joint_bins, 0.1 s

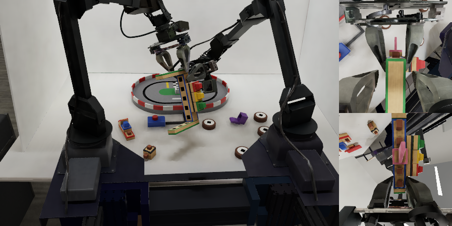R joints 22 34 12 64 107 65, 229 0 226, -80 60 -6, -56 -71 43, 31. L joints -35 -3 19 -26 74 11, 228 21 259, -24 -36 -90, -58 -69 43, 55. Camera -723 124 713, 84 -6 -55, -7 -100 0

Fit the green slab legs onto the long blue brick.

128 128 128 128 128 128 0 130 127 125 129 133 128 208
